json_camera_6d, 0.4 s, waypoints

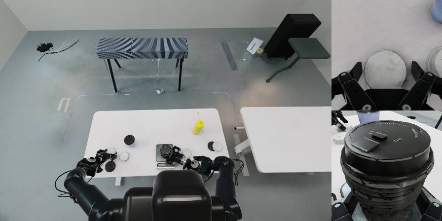R 2 332 1176, -79 -17 59, 49 -76 43, 84. L -446 340 1228, 18 -6 98, 94 29 -15, 87. Camera 1252, 1 -49 -87
{"right": {"position": [0.002, 0.332, 1.176], "rotation": [-0.376, -0.629, -0.680, 0.491, -0.758, 0.430], "gripper": 0.084}, "left": {"position": [-0.446, 0.340, 1.228], "rotation": [0.275, -0.955, -0.113, 0.944, 0.290, -0.155], "gripper": 0.087}}

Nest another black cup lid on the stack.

{"right": {"position": [0.002, 0.332, 1.176], "rotation": [-0.382, -0.630, -0.676, 0.490, -0.758, 0.430], "gripper": 0.078}, "left": {"position": [-0.445, 0.330, 1.209], "rotation": [0.271, -0.957, -0.108, 0.945, 0.286, -0.160], "gripper": 0.087}}
